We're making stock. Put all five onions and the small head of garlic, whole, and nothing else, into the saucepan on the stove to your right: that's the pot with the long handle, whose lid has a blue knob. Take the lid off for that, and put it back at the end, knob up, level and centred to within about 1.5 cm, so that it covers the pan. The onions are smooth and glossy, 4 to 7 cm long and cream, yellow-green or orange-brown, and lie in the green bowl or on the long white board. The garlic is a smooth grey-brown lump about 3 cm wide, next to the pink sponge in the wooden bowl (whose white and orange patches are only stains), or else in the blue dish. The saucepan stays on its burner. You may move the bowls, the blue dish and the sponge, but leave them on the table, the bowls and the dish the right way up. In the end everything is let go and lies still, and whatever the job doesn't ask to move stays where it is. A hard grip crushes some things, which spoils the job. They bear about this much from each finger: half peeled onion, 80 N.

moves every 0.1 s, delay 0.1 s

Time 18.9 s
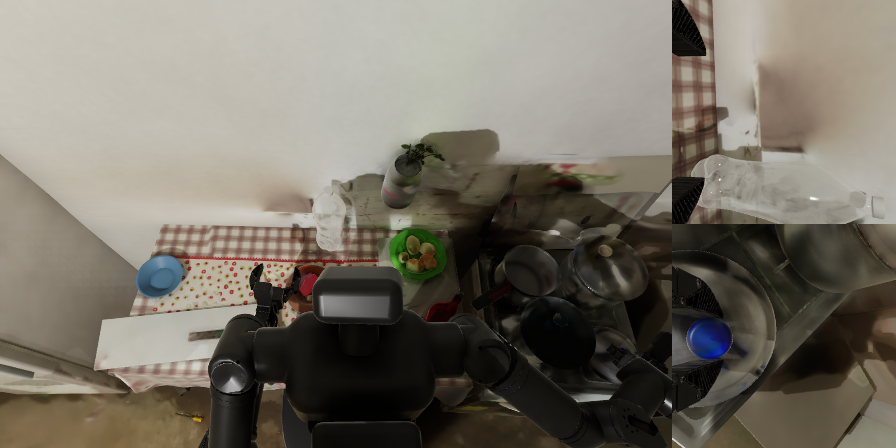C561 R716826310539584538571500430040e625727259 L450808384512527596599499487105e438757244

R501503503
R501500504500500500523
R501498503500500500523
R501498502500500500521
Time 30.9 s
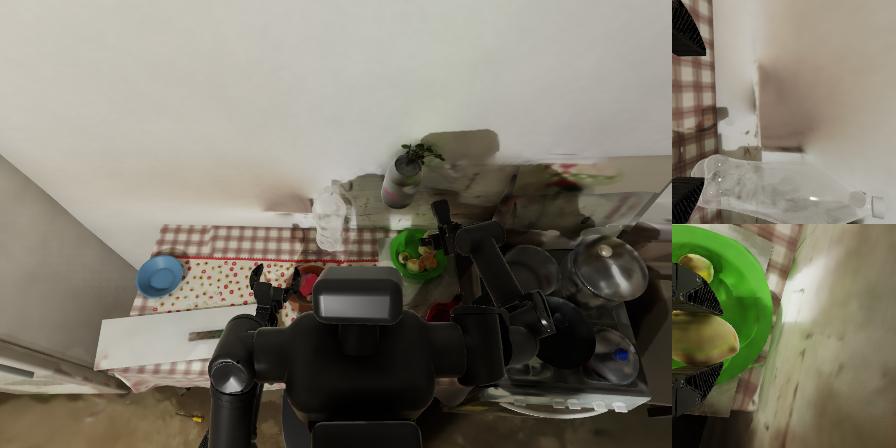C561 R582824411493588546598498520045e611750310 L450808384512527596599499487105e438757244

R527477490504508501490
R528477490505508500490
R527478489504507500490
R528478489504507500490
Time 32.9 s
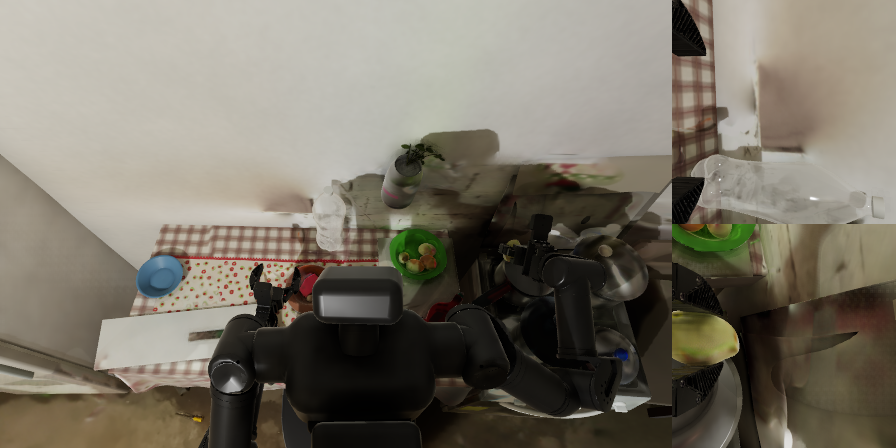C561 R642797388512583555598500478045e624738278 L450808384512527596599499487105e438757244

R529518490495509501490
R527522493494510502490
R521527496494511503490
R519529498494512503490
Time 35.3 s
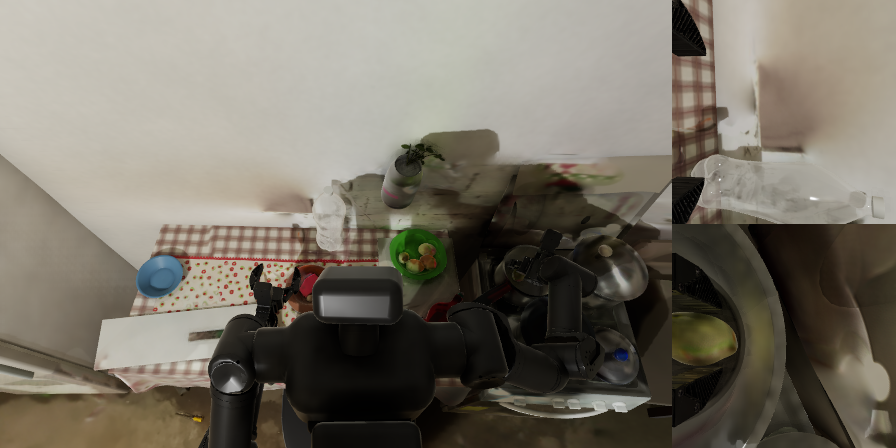C561 R659830384520591535587500451057e622742291 L450808384512527596599499487105e437757244

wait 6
R500489500 L502502498499500500500
R499478500 L504504497497499500500
R499467501502501499500 L506505495496499500495e482495500
R497464500503501498500 L507504494496499500495e476494501
R493464499504501497500 L509506492495500501492
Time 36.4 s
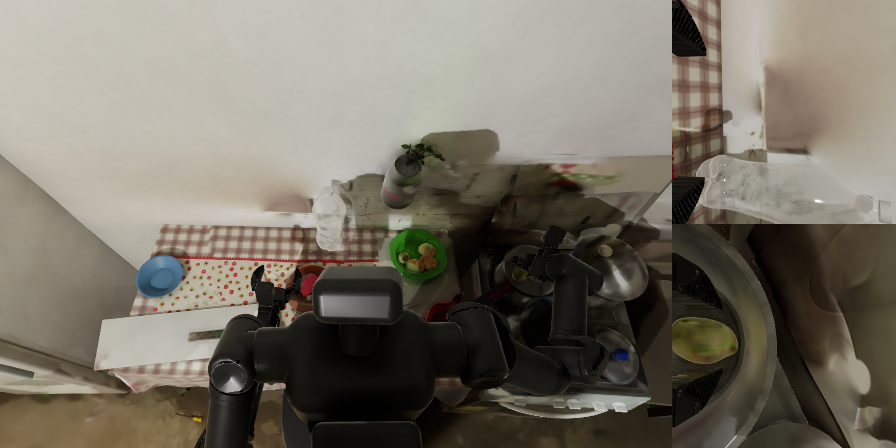C561 R658819384522591537587500450057e622742288 L451809383510531594599499490103e434756244

R491465498505501496500 L511507491494500500494
R489466498505500496500 L510507492494499500492e487496501
R488466499505500496500 L509507492494498501494e485497502
R482470504505501495500 L511506492494500501492
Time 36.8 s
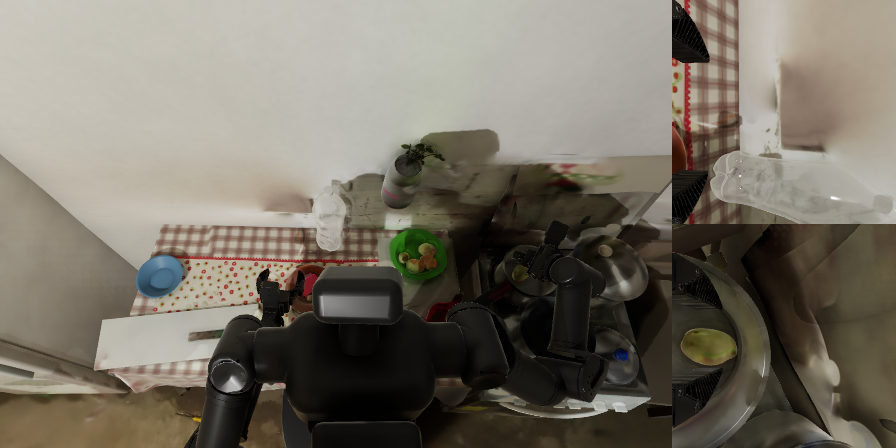C561 R654807383526587541586498449057e620744283 L453812380508539592600499492096e430755244

R477474507505501496500 L511505493495500500494
R470482512505499497505 L509506492494499500492
R470485515504499497505 L510507491494498500494e494499502
R466493517503499498507 L510505492494498500492e491499503
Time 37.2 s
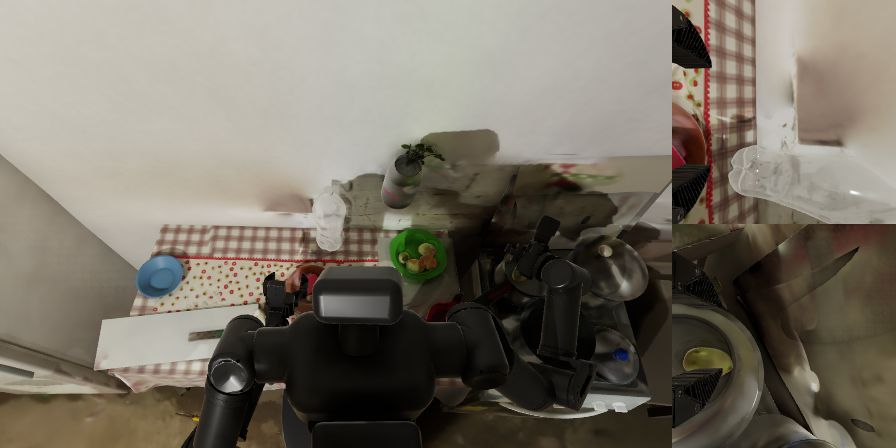C561 R644798386532583546585496448060e615750281 L457815376506547588600499494087e429754244

R466496519504499498505 L510506492494500500494
R466502518503499498506 L510505493495500500492
R465505517 L509506492494499500494
R465508516500499500505 L510505492494498500492
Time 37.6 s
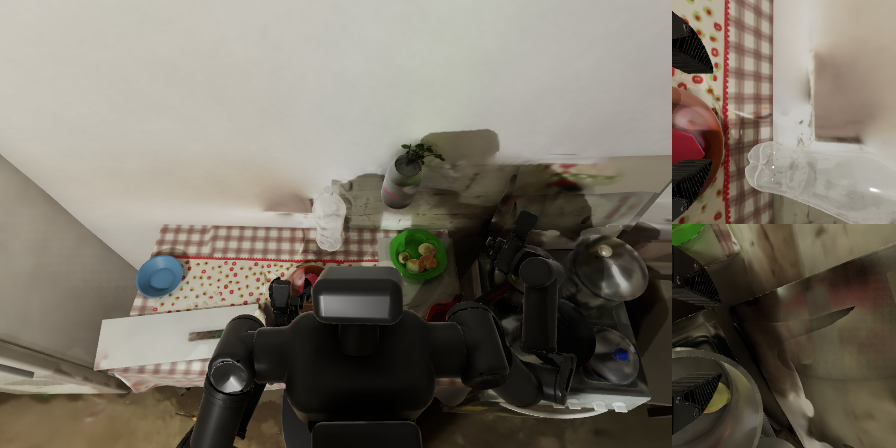C561 R631798392534580549585495448066e610755284 L461819372504555583600499495078e428754245

R466509516 L509504493495498500494e498503505
R467512514499500499505 L510505493494499500492e495503506
R466514512 L509505493494500500494
R465516512498500500505 L509504493494499500491
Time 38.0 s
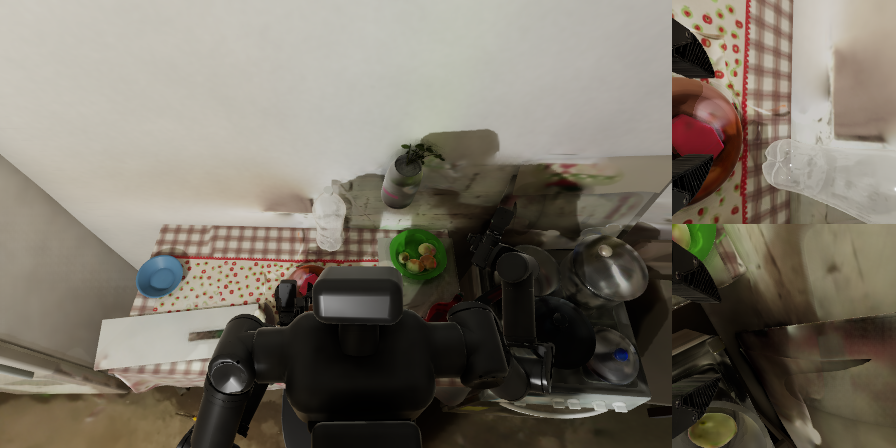C561 R618803397536580548585494448071e603759289 L464821369502562578600499497070e429755246

R467517510497501500500 L509505492494498500494
R468517511497501501505 L510504493494499500491
R468518510496500501500 L510504493494499500494e499504507
R469518509496500500505 L509504493495499500491e497504508
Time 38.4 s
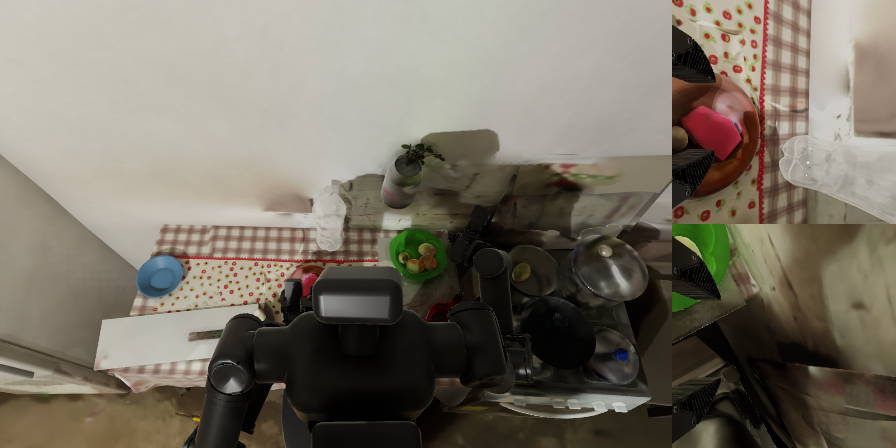C561 R606810401536582543584491447076e595763295 L467824365500569572600500500062e431757247

R468519509496501500500 L509504493495499500494
R468520508496501501500 L509505492494499500491
R469520508496501501500 L509504493494499499494
R471521507496501500500 L509504493494499499491e501505508
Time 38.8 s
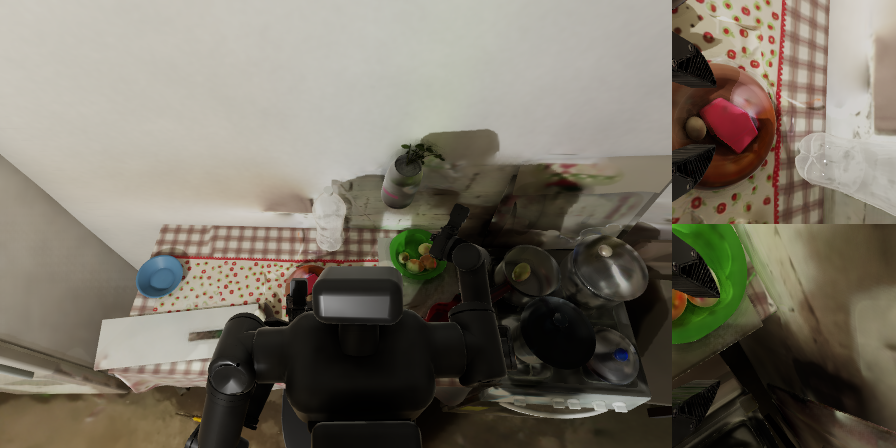C561 R594818403537585538583488446079e588766301 L470827361499575566600500501053e432759249

R470521507496501501500 L507504493494498500494e499505509
R481512504 L505503497497500501500
R484510504497500500506 L505503497497500500494
R486511504497501499506 L504503495497499500495
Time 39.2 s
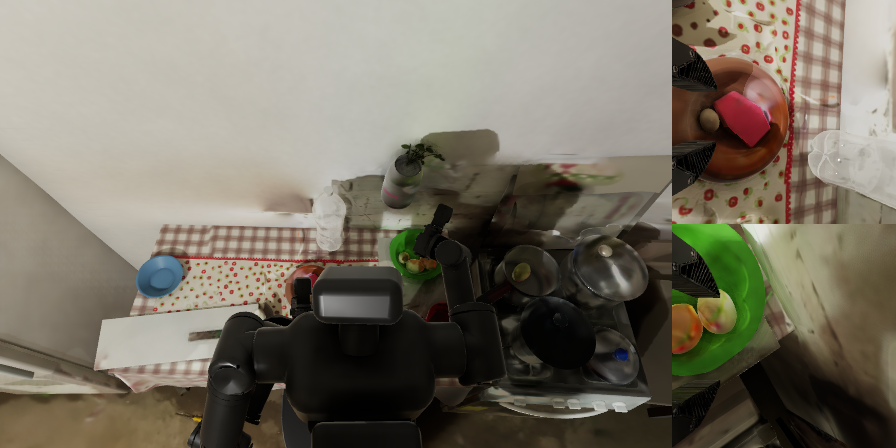C561 R586825405537587534582486445080e582767305 L472828359498579561600500503047e433760251

R482512504497501500505 L503502496497499500500e497502506
R488508503e501498507 L503502497e492502508
R491506502e505497506 L502502499499500500500
R494505502499500500500 L503502498498500500500
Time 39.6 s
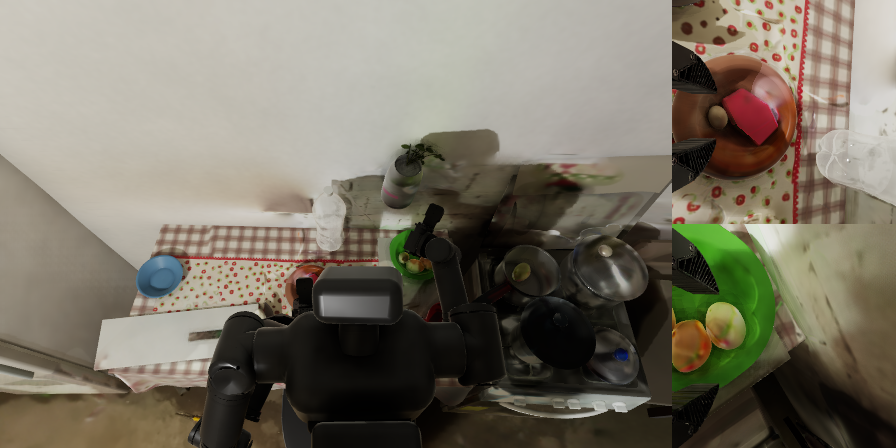C561 R581828406537587531582485444085e579767308 L473829358498581559600500504043e432761253

R493505501 L502501498
R494504502499500500500 Le493501506
R494505502 L501501499499500500500e491501507
R494504502499500500500
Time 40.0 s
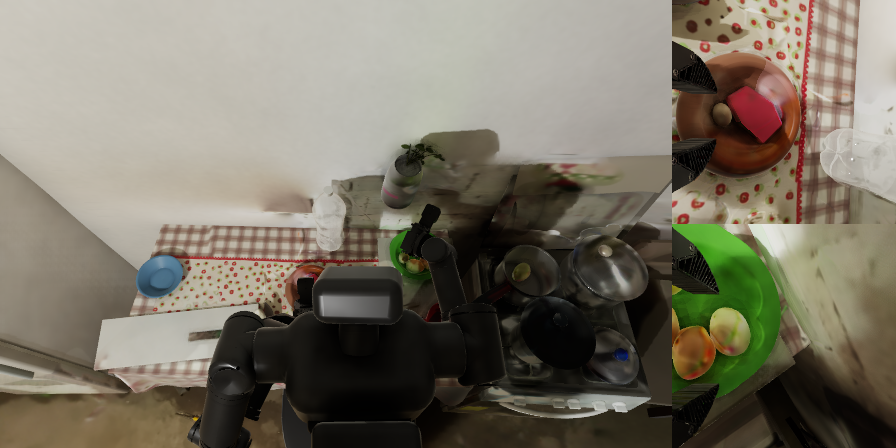C561 R578831406537588530582484445085e579766310 L474829357497582557600500504043e431761254

R493504502e504497507 L502501499499500500500
R496502502e507496507
hold
Le495500504
